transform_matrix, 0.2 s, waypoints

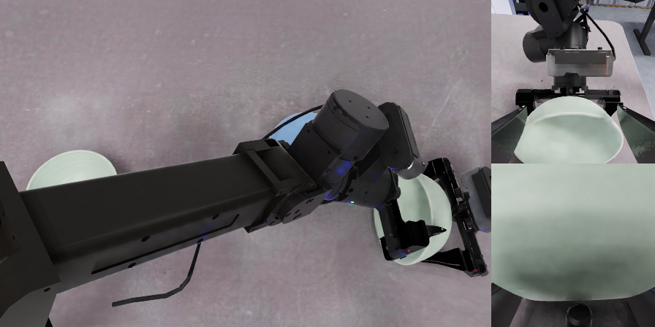R 310 -231 15, -9 79 -61, 99 10 -1, 89. L 305 -209 135, 8 -88 -46, -99 -11 3, 89. Camera 79 4 604, 49 3 -87, 5 -100 0
right matrix: -0.056 0.995 -0.088 0.310 0.603 0.104 0.791 -0.231 0.795 -0.009 -0.606 0.015; gripper: 0.089
left matrix: 0.078 -0.993 0.083 0.305 -0.455 -0.110 -0.884 -0.209 0.887 0.031 -0.461 0.135; gripper: 0.089

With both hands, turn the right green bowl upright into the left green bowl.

right matrix: -0.048 0.995 -0.089 0.309 0.612 0.100 0.784 -0.233 0.789 -0.017 -0.614 0.014; gripper: 0.088
left matrix: 0.049 -0.996 0.080 0.307 -0.418 -0.093 -0.904 -0.211 0.907 0.011 -0.421 0.154
